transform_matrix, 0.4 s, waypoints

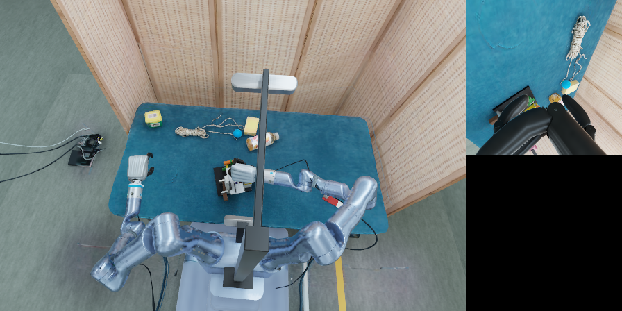R 360 36 234, 45 13 -88, -27 96 1, 18, tips -29 100 107, -50 114 132, -53 87 95, -55 85 65, -70 83 53. L 352 422 218, 54 -47 -70, 81 8 57, 41, tips 23 97 121, 45 126 140, 38 76 82, 48 74 63, 62 70 51. Camera -155 32 1297, 47 2 -88, 8 -100 2
right matrix: -0.851 -0.273 0.448 0.360 -0.238 0.962 0.133 0.036 -0.467 0.007 -0.884 0.234; gripper: 0.018; thumb: -0.029 0.100 0.107; index: -0.050 0.114 0.132; middle: -0.053 0.087 0.095; ring: -0.055 0.085 0.065; little: -0.070 0.083 0.053
left matrix: 0.213 0.815 0.539 0.352 0.882 0.078 -0.466 0.422 -0.421 0.574 -0.702 0.218; gripper: 0.041; thumb: 0.023 0.097 0.121; index: 0.045 0.126 0.140; middle: 0.038 0.076 0.082; ring: 0.048 0.074 0.063; little: 0.062 0.070 0.051

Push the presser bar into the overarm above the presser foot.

right matrix: -0.850 -0.275 0.450 0.360 -0.240 0.961 0.135 0.036 -0.469 0.006 -0.883 0.229; gripper: 0.000; thumb: -0.029 0.100 0.108; index: -0.050 0.114 0.131
left matrix: 0.212 0.815 0.539 0.352 0.882 0.078 -0.466 0.422 -0.422 0.574 -0.702 0.218; gripper: 0.044; thumb: 0.023 0.097 0.120
